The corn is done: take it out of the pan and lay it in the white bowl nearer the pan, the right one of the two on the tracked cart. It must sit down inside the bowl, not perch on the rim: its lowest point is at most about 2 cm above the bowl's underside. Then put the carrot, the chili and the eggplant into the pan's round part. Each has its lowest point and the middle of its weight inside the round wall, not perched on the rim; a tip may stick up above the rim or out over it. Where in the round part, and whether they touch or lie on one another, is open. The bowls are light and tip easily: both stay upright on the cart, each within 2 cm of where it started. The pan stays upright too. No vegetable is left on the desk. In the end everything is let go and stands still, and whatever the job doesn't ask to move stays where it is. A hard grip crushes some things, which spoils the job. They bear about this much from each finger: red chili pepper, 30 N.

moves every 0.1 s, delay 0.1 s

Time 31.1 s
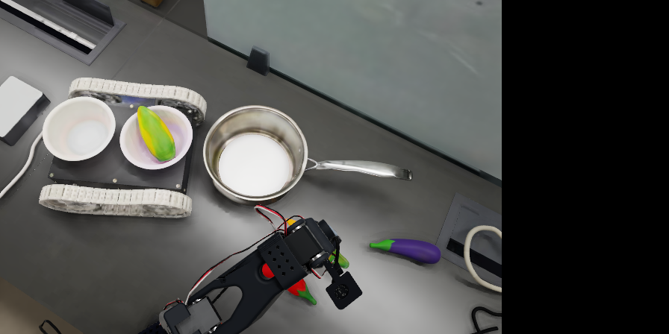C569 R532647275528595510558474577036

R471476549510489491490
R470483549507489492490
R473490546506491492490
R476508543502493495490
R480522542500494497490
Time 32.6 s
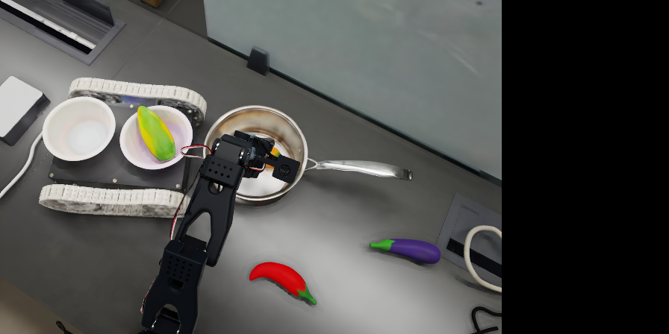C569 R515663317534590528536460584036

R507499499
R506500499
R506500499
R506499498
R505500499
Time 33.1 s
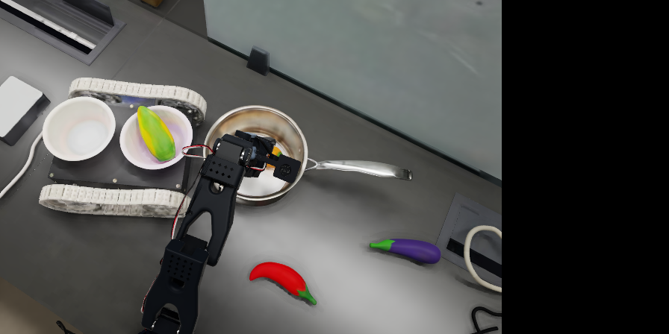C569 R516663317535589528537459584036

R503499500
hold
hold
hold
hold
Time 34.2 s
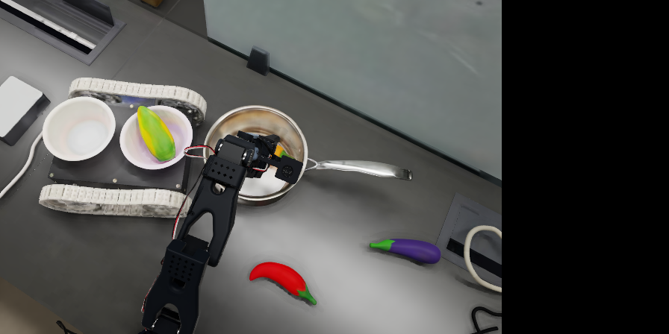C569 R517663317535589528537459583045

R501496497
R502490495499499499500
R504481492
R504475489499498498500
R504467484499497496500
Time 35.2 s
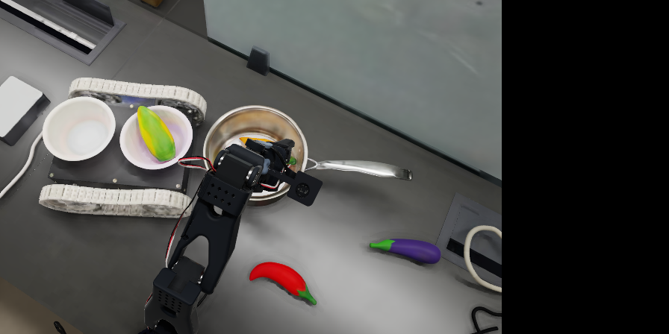C569 R524640302544586528521461589045

R532502470492495498500
R537511467490495500500
R541517466490496499500
R541521469491495499500
R533522473492496500500
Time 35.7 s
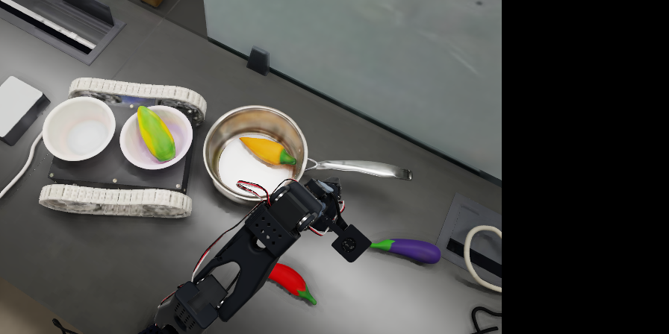C569 R544646284545588514510479597045

R527521479494497500500
R519515487496497499500
R514513491497498500500
R507506497
R501503500
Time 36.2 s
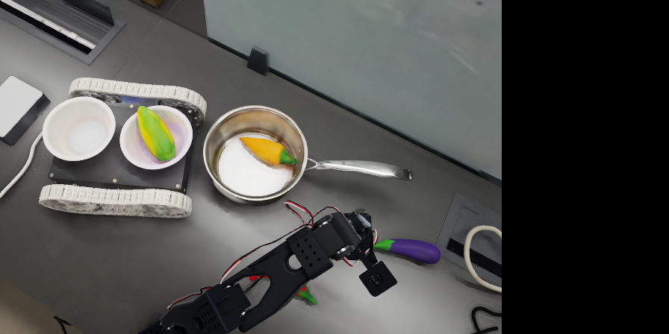C569 R554653277546588508506487599045

R499500502
hold
R499499502
R499499502
hold
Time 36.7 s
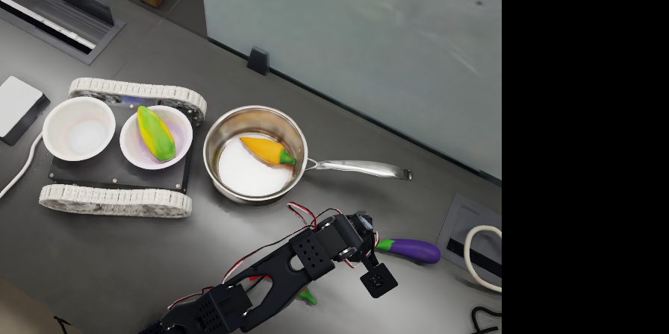C569 R554653277546588509506487599045

hold
hold
R505504497499499499490
R511508494497499498490
R515513492496499498493
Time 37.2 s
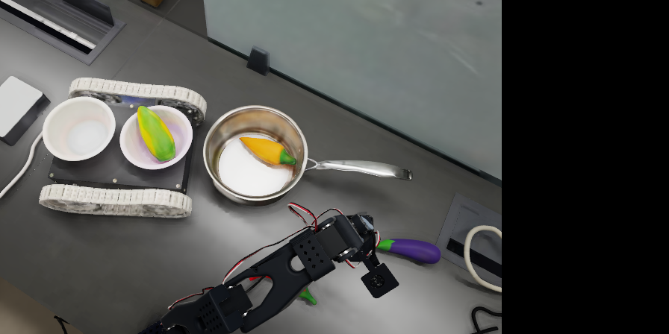C569 R555654276547588509504488599037

R517518492495498497500
R514517495496498497500
R509516498496498498500
R505514499496499499500
R505509499497499499500
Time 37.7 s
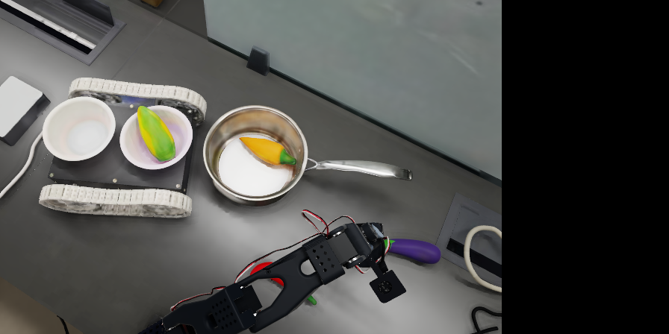C569 R562661275551586507499492600036

R503505499
R501502499
hold
hold
hold
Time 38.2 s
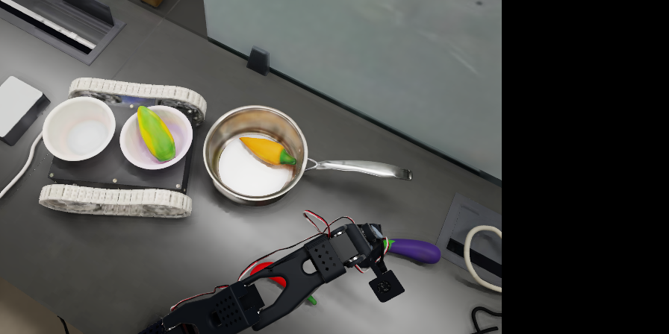C569 R562663275550586506498494600036

hold
R500500500500500500464
R500500502500500500464
R500500503500500500477
R500500503500500500495
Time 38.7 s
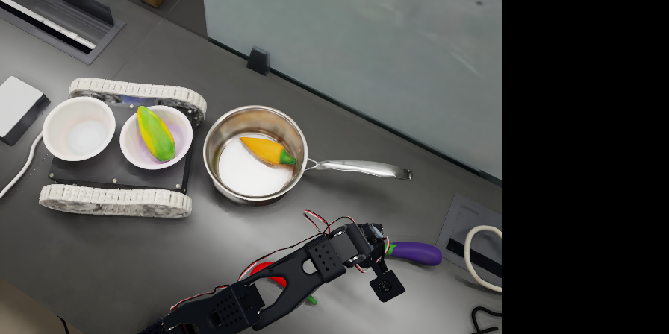C569 R563662275552585507498493600005

R499500503
R498500502500500500500
R498500502
R498500503
R495500503
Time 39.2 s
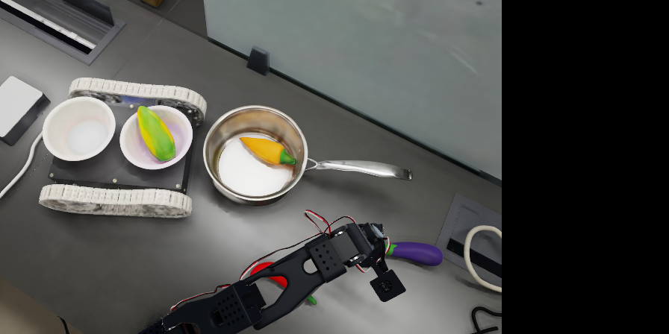C569 R563663275551586506498494600005

R492499502500501501496
R487499503
R485500504500501501496
R478500503500503500496
R472500503500504500496
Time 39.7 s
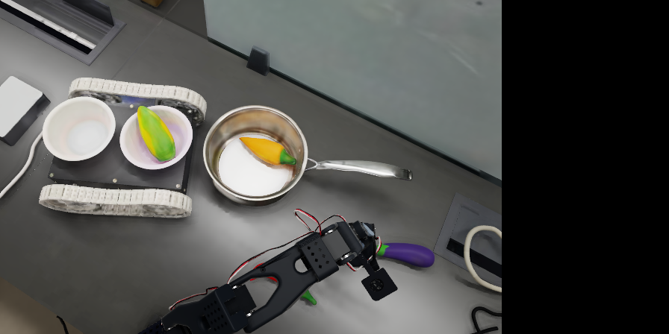C569 R557663275551586504502494600005

R464500502500504501496
R460500501500504501496
R460499501500504501496
R461499501500505500496
R466501500500504500496
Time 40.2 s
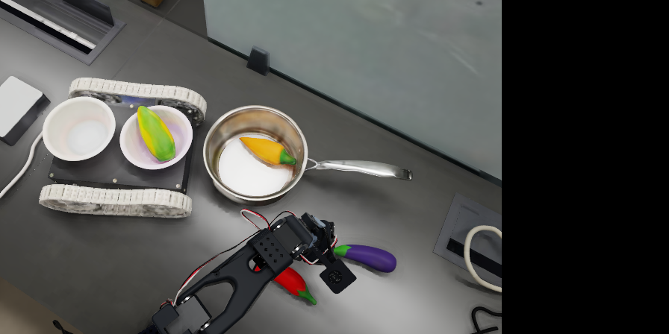C569 R539662275551586499513494599005

R471502500500502501496
R479500500
R485499501500501500496
R491499500
R496500500
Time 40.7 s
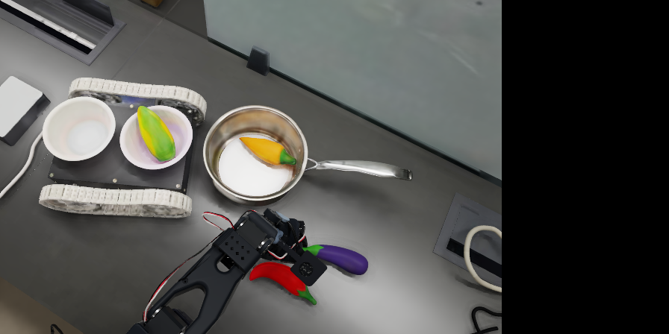C569 R530662276552586498516493599005

R497500500
R497500501
R498500500
R498499500
R498500500
hold
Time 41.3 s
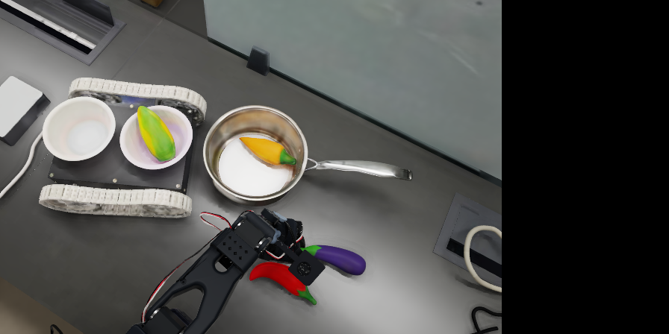C569 R530662276551586498516493599005

hold
hold
R500500501500500500540
R500500500500500500540
R500500500500500500540
R500500501500500500526
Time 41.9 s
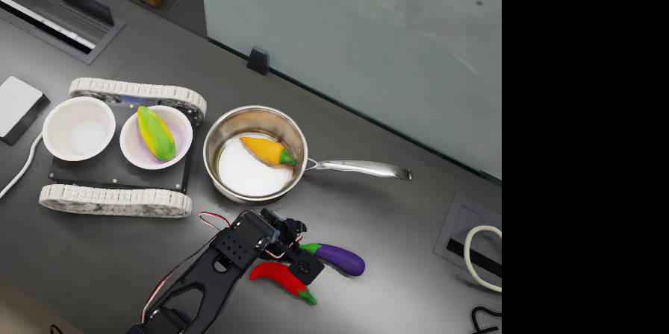C569 R529662276551586498516493599045

R500500500500500500514
R499500500499500501506
R500500500
hold
hold
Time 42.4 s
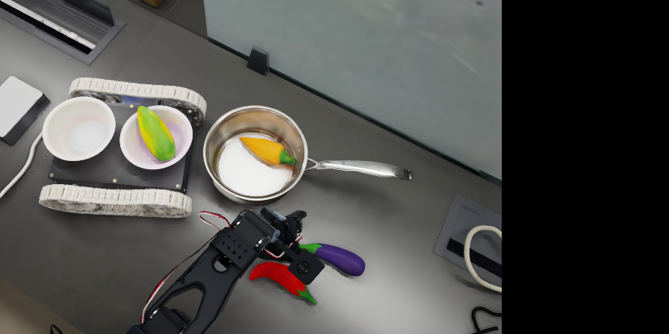C569 R529662276551586497516494599059

hold
R502499499
R504498497500502501500
R505495495499504503500
R506492494499505505500
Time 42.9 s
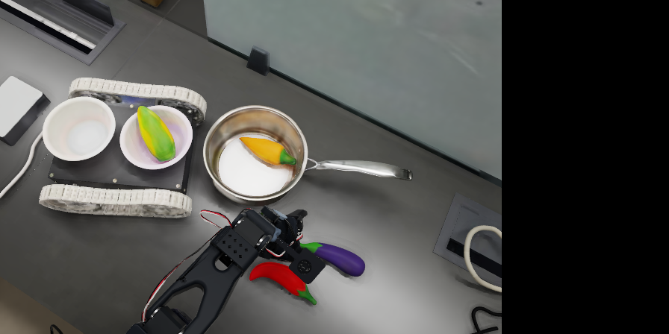C569 R530661276551586497516494599059

R508491494499506506500
R509490494499507507500
R510490494500508507500
R511491494500508507500
R510494493500507506500
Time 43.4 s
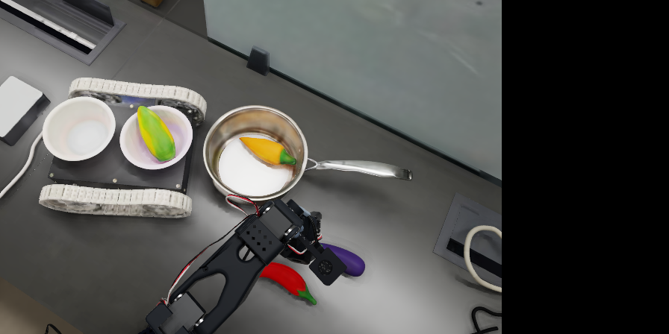C569 R534656273541591489526499596059

R508496493501507505500
R506498493501506504500
R506499494501505503500
R503501496501503502500
R501501497
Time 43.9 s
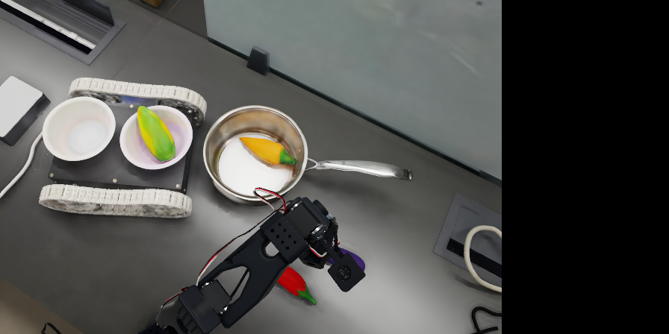C569 R537654271534593486534501594059

R500500498
R500501498
hold
hold
hold
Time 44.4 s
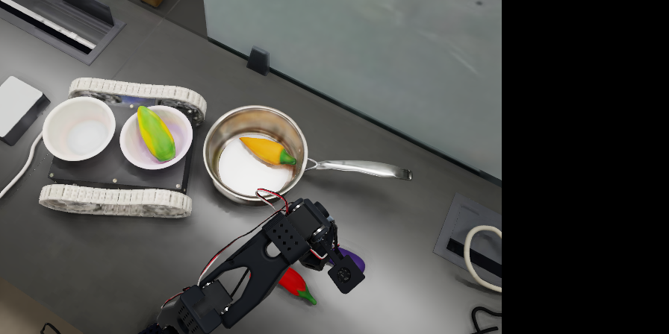C569 R537654270533593486535502594059

hold
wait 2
R506505497501502500500
R512510494502504501500
R517515491503505501500
R519519490504506501500
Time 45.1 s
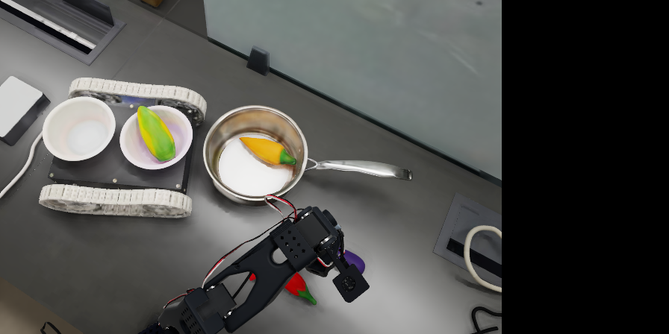C569 R541657267531594487541499591059

R517518494503505500500
R512519498502502501500
R509513501502501500500
R508508500
R505505501
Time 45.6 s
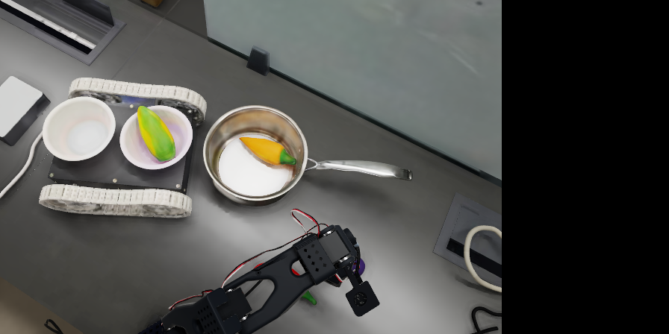C569 R546665265529595489547496588059

R502502501
hold
hold
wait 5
R501501500500500500460
R502500500500501500460
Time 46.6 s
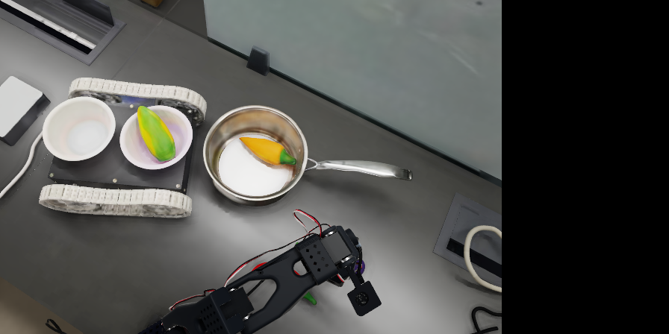C569 R547665265530595489546495588048

R502499501500501500460
R500500500500500500466
R499500500500500501466
R499500500499501501466
R500500500
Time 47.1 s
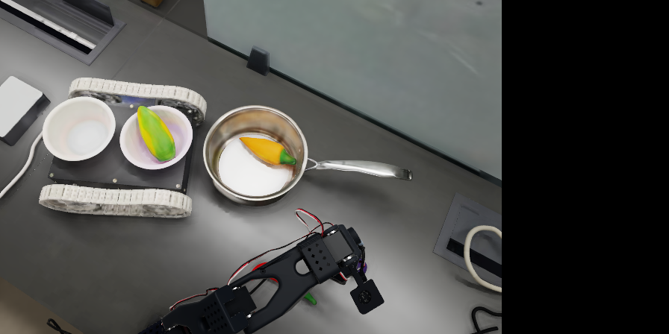C569 R549665267532594491546493588035

R498500501
R497496503499498500490
R496493506500495499490
R493487510500491499490
R491482516500487498490
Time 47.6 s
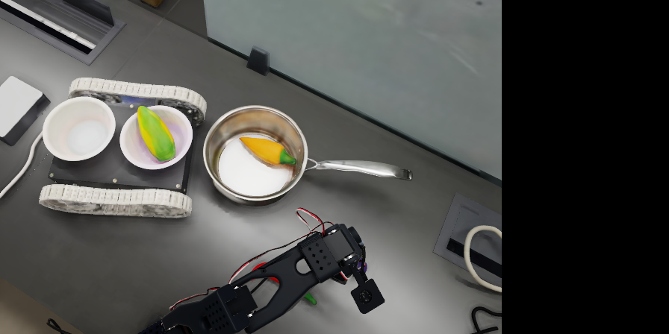C569 R548663267532594491542494590034

R490479520500484497490
R489477521500483497490
R489481518500486497490
R491485514501489497490
R494491508501494499490
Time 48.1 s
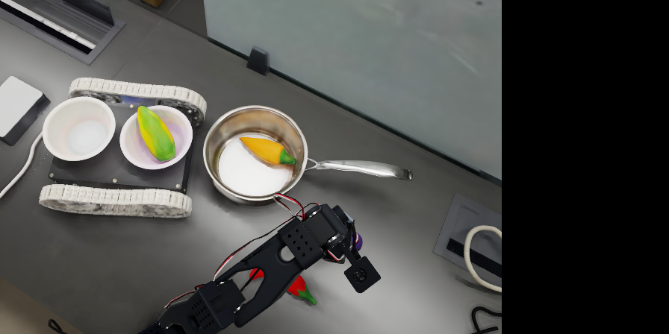C569 R544654276538592500518493598034

R497497503
R497499502
R497499501
R497499501
R497499502
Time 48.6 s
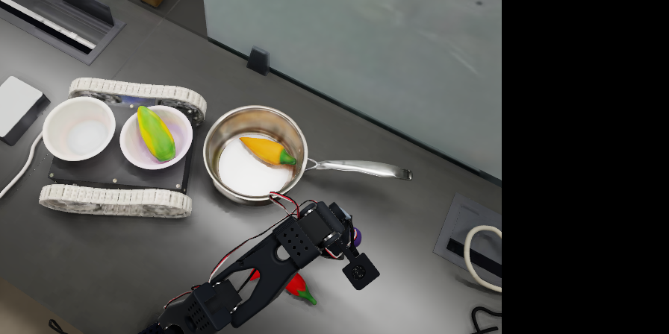C569 R544653276539592501517492598034

R498499502
hold
hold
hold
R498497504500496499490
R496493509500493498490
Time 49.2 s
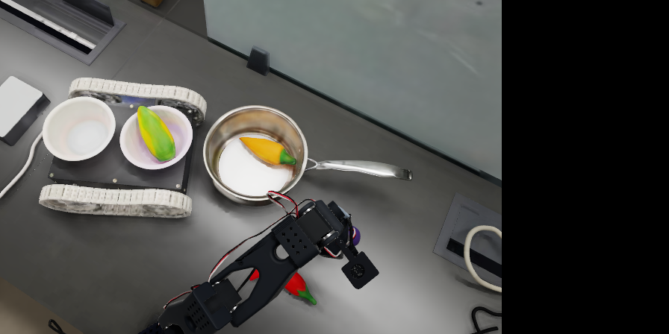C569 R543653277538592501515492599034

R492487516500486497490
R488482521500481496490
R483477526502477493490
R480475529502474492490
R476477532501472492490
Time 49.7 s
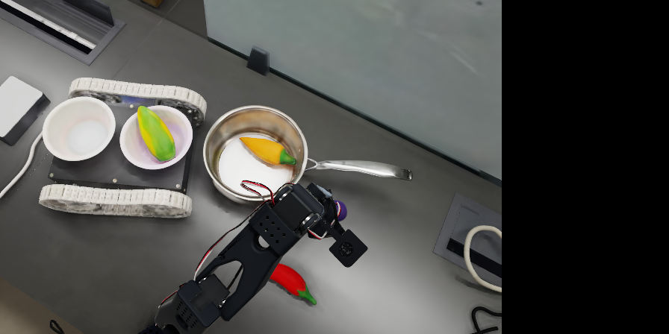C569 R535645288541590515478494597034

R476479533502472492490
R474483534502472492490
R473488535502473492490
R472494537502472493490
R472497538502472492490
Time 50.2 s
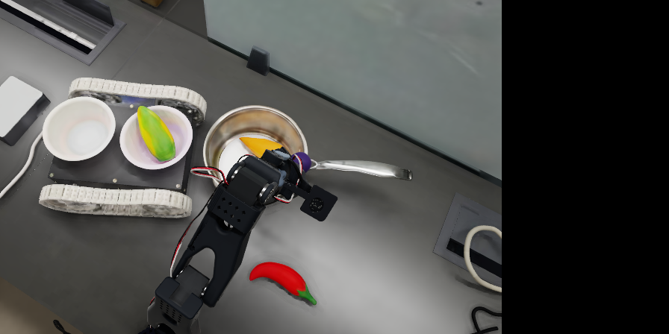C569 R521639306538585537432498573034

R472505536500472493490
R471513535498471494490
R474522525496473496490
R476528518494474498490
R482532505490478500490
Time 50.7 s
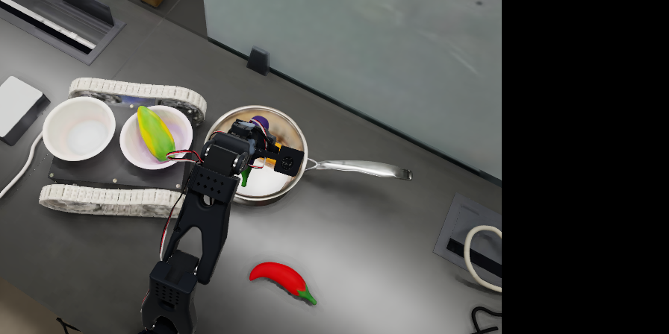C569 R508645320524584549406507534034

R487529499490481500490
R492525496491486500490
R493523495492489501490
R494519496493491501490
R496517497494494500490
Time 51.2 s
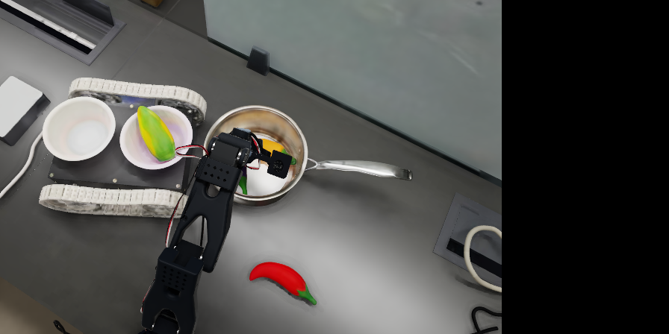C569 R502659319509591539400509503034

R498514498496495500490
R499511498497496500490
R500505499
hold
hold
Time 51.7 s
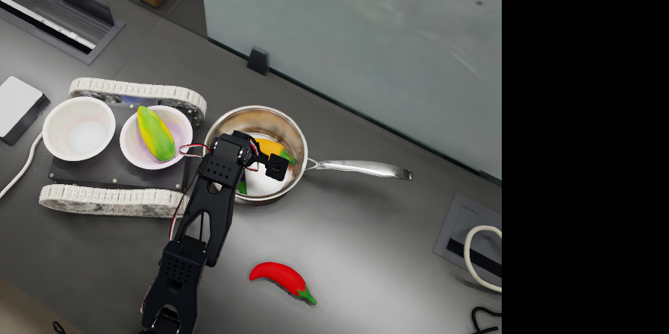C569 R501663318507593535400508497034

hold
hold
R501501500500500500514
R501500501501500500511
R500500500500500500508
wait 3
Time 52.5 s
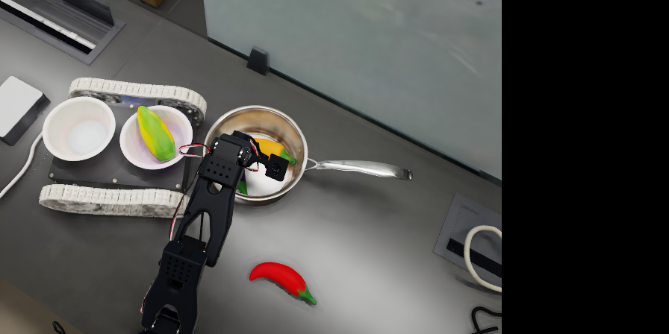C569 R501664318507594535400508497044

R501496497500503501500
R502491493500505502500
R504483488500509504500
R506477485501513506500
R509474480501518506500
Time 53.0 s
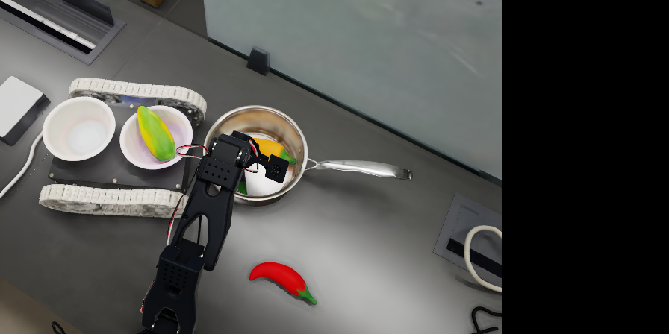C569 R501658315505593535400504506044

R509472477502522506500
R509471474502525506500
R510471471502528506500
R510476470503530506500
R510481468502531505500
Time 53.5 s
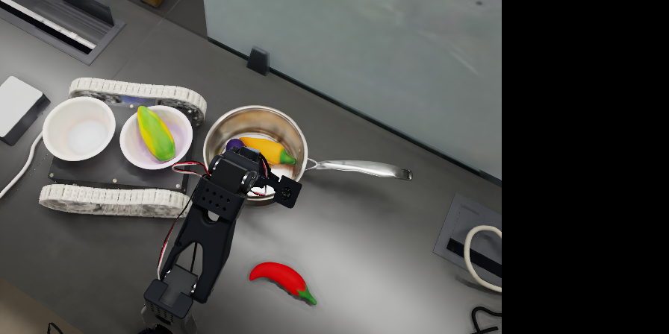C569 R504644303510592537413490549044

R511490466500531505500
R512497466500531506500
R512503465498531506500
R512506465498530506500
R511510464497530507500
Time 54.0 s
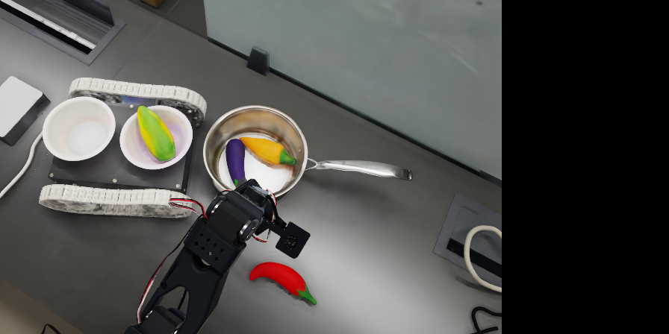C569 R509643286516594529453482586044

R510512464497531508500
R510514466496530507500
R510515469496529507500
R508515474497525506500
R508514479498521504500
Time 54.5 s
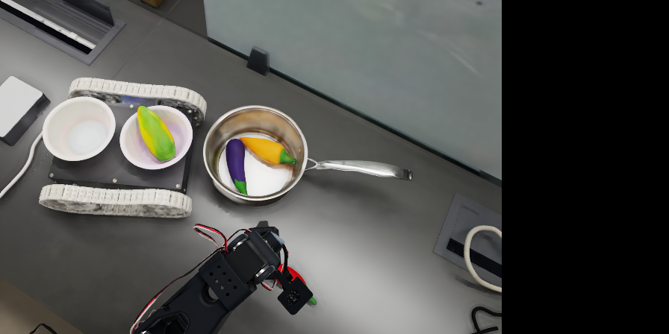C569 R512650270511598515503485599044

R507511485498516502500
R507508489498513501500
R505504493499508500500
R503501496499503500500
R503500497
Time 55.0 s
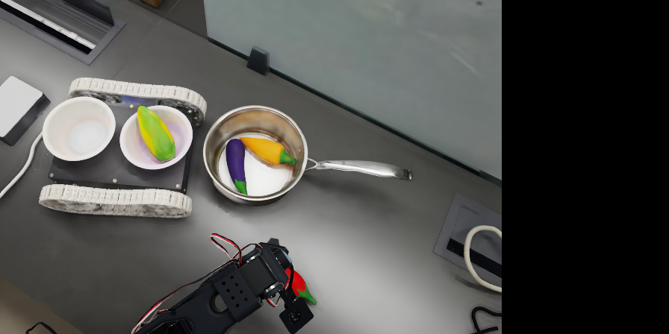C569 R514654266510599512519486597044

R503500497
R502500497
R502500498
R502500499
hold
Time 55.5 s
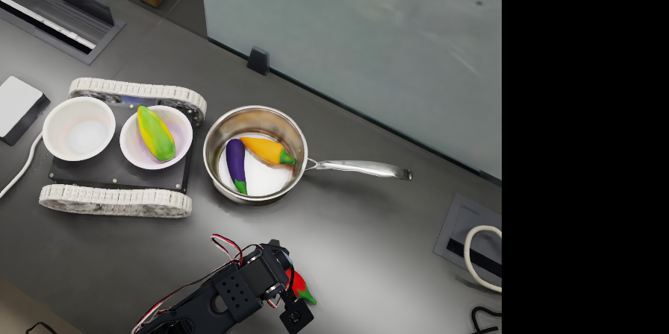C569 R514654266510599511520487597044

hold
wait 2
R502503498500504501515
R503507495500507502515
R505513491499511503510
R505518488499515505500
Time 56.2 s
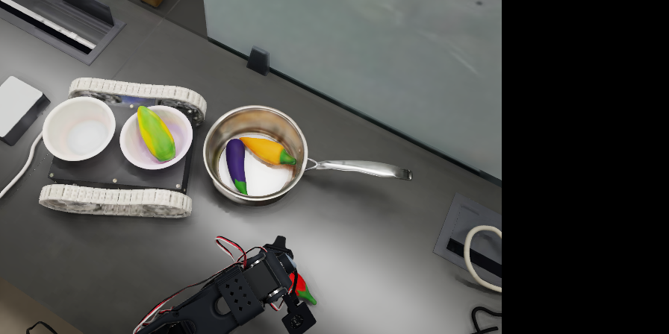C569 R516656264511599510530487594058

R505518491499515505500
R505517494500513505500
R504514497500510504500
R503512499500508503500
R502509501500506502500
